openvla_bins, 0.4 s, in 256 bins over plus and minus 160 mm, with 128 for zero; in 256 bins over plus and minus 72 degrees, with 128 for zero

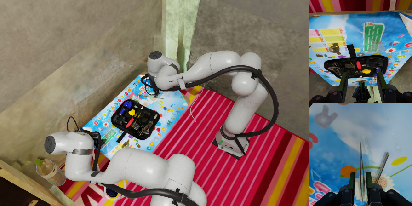R 7 -63 1500, 1 55 83, 15 82 -55, 22. L -281 182 1194, 34 8 94, -80 -50 33, 53. Camera 1231, 0 -55 -84

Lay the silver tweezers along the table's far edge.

128 129 129 128 128 128 0 128 128 128 128 128 128 147
